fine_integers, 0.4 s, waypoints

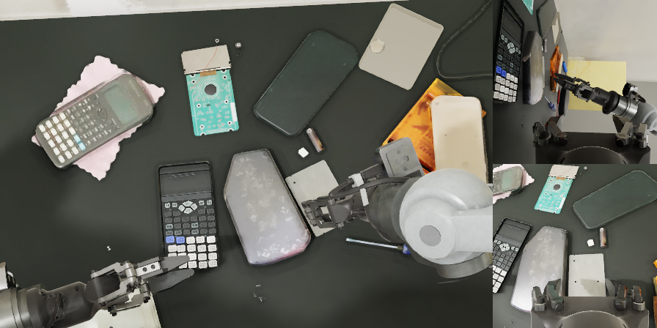R 383 -126 48, 32 31 -90, 41 -90 -16, 71. L 279 66 137, 27 -96 -1, 4 0 100, 78. Camera 115 -1 1092, 29 -2 -96, -5 -100 0
38342,-12646,4789,-27833,-5547,-5600,7083,27875,6635,13687,15614,2528,1832,7786

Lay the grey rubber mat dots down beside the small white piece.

37646,-13691,9908,-27828,-5429,-5691,6944,27873,6631,13690,15604,2527,1827,7771
